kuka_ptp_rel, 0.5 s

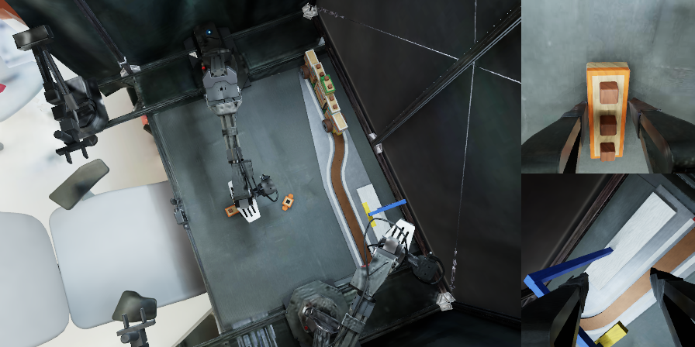R joints -50 -27 24 -20 69 96, 270 -316 266, 52 0 -86, -67 -62 -40, 46. L joints -10 37 -17 0 69 -109, -103 -35 24, 0 -2 -100, 13 -99 2, 31. Camera -107 -197 1349, 8 18 -98, 93 -37 1

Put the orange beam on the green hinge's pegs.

R: GRIP(46.9)
L: PTP_REL {A1 5.65, A2 -5.52, A3 -2.36, A4 -0.22, A5 7.21, A6 -1.55}
L: GRIP(0.0)
